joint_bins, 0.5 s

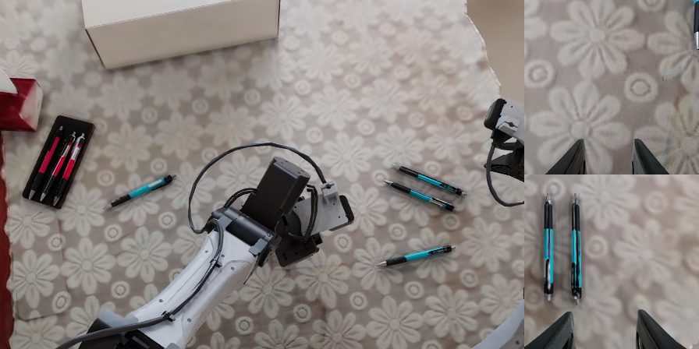R joints -37 119 99 -73 -29 -96, 357 -399 119, 26 42 -87, 84 -54 0, 40. L joints -40 106 66 -22 19 32, 291 -90 68, 12 -54 -83, -98 -22 0, 31. Camera 99 18 951, 32 -4 -95, -14 -99 0

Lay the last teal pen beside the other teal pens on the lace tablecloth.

128 128 128 128 127 128 105 169 118 116 117 142 160 82
